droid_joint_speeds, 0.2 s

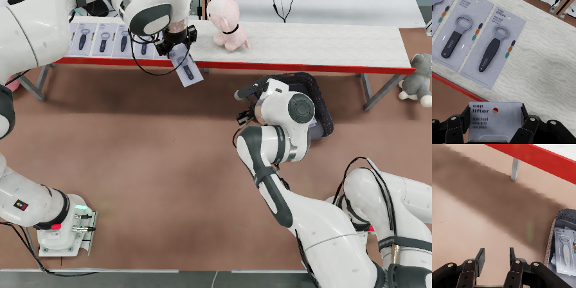R joints -17 -67 74 -151 76 133 -25, 315 -148 249, 47 24 -85, 52 -85 6, 40. L joints -27 13 -21 -95 18 112 -79, 496 97 345, 22 6 -97, 45 -89 5, 69. Camera -165 -25 1075, 40 -2 -92, 0 -100 2

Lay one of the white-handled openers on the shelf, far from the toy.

[-0.08, 0.03, 0.24, -0.17, 0.23, 0.21, -0.09, 0.55, 0.05, 0.25, 0.02, 0.34, 0.04, -0.05, 0.42, 0.68]
